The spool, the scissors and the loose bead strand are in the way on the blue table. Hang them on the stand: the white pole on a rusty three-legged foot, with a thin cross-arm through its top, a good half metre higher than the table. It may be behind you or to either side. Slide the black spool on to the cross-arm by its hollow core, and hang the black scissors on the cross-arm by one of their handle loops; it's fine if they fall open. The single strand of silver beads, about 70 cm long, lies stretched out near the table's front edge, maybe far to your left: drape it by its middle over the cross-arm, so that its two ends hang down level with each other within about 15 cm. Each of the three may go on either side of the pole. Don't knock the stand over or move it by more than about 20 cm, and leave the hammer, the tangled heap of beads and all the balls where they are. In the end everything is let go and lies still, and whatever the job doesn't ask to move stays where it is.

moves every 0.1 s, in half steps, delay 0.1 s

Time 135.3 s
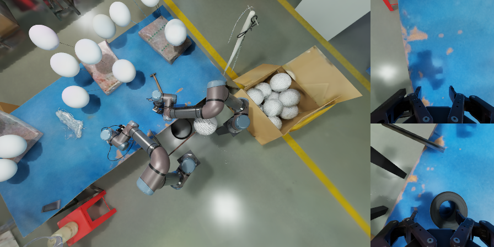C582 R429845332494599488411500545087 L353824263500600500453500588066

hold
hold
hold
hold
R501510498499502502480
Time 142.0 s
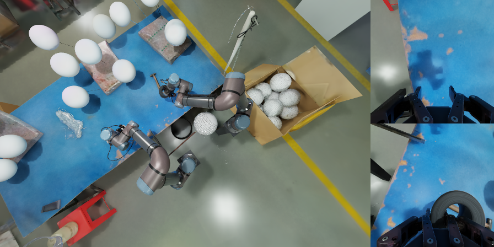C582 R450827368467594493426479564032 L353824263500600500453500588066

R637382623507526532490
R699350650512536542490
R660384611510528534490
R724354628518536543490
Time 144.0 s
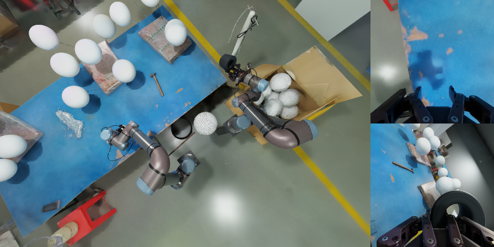C582 R573767394435540565507418557032 L353824263500600500453500588066

R577486448518514508490
R542492469511508504490
R522496483506504501490
R510498492
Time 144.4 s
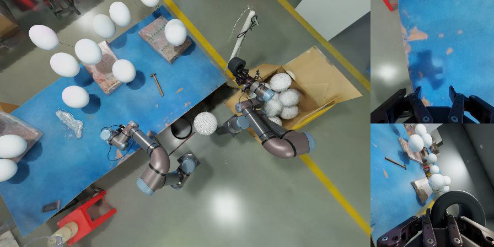C582 R584764387439531573515414549032 L353824263500600500453500588066

R505500496
hold
hold
hold
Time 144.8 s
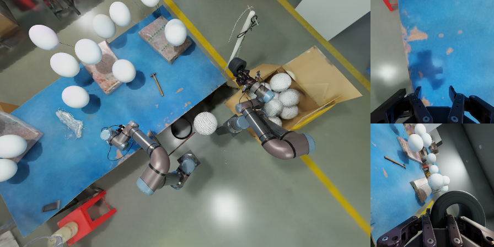C582 R585764386439530574515413548032 L353824263500600500453500588066

hold
R502492508
R509474531507504500490
R524446565516508496490
R541420608527512493490
R566400648538518487490
R591394679546522485490
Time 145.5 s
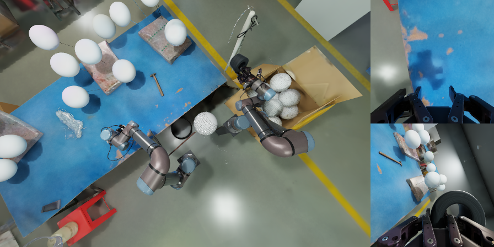C582 R589758394443525578515410540032 L353824263500600500453500588066

R619400700552526479490
R642416707554528476490
R617444660540522479490
R626462649538522478490
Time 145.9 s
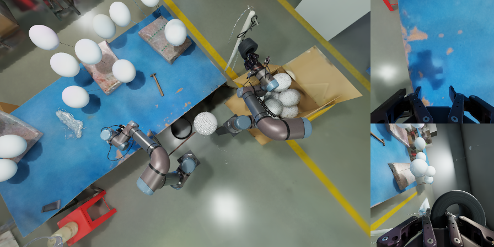C582 R600747415452514587511403522032 L353824263500600500453500588066

R626478633533520480490
R624488617530520481490
R603496593525516485490
R573500562518512490490
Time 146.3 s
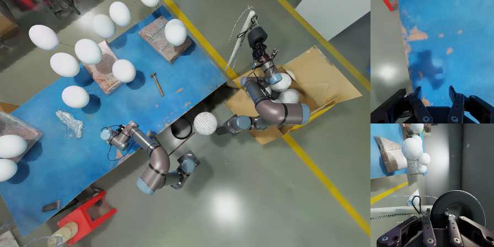C582 R615743431461504592504400506032 L353824263500600500453500588066

R543502537511506493490
R523502520505502496490
R510502511
R506502506
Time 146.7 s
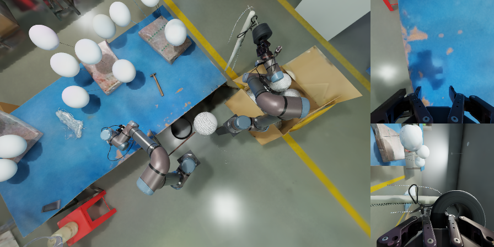C582 R622743437464500593501400500032 L353824263500600500453500588066

R502502504
hold
hold
hold
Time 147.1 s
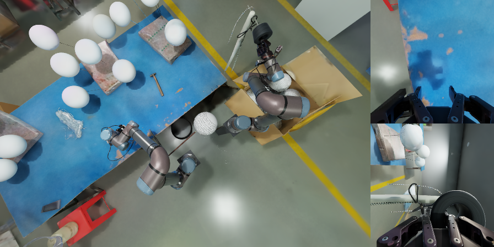C582 R623743437464500593500400500032 L353824263500600500453500588066

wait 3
R497498510
R493500519500496500490
R489500531500494500490
R488500537498490499490
R487500541498490499490
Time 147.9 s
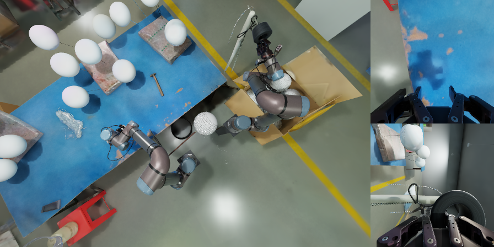C582 R622743439463501593500400501032 L353824263500600500453500588066

R489500542498488499490
R491500543500488500490
R491500543500488500490
R492500533500492500490
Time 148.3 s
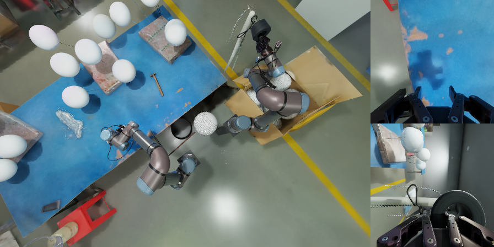C582 R621743444458501591500400501032 L353824263500600500453500588066

R492502530500492500490
R493504528500494500490
R494504526500494500490
R494506526500494500490
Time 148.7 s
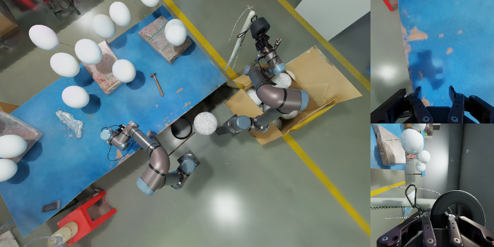C582 R619743449455501589500400501032 L353824263500600500453500588066

R493508524500494500490
R493508524500494500490
R495508520
R494508518
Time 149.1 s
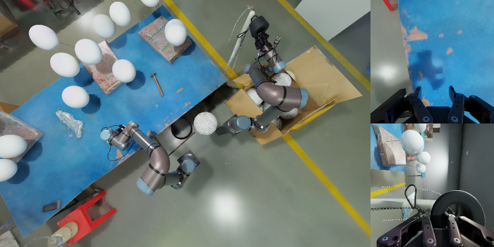C582 R619744452453501588500400501032 L353824263500600500453500588066

R495508516500496500490
R496508514
R495508513
R496508511500496500490
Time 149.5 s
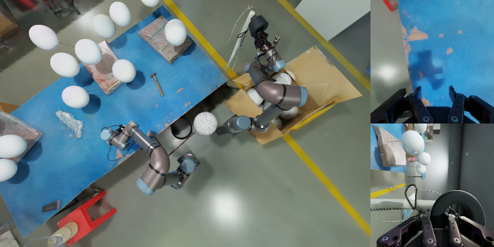C582 R618745453452501588500400501032 L353824263500600500453500588066

R496506511
R497506510
R498506508
R499506506
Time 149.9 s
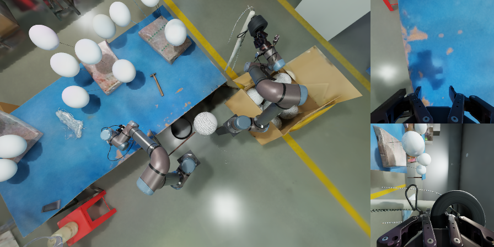C582 R617746455451501587500400502032 L353824263500600500453500588066

R499506506
R500506504500498500490
R500506504
R498506503
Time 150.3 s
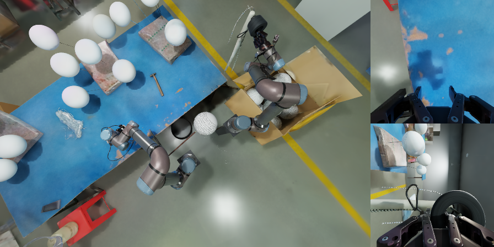C582 R617747455450502587500400502032 L353824263500600500453500588066

R500506504
R500506504
R500506504
R499506506502498501490
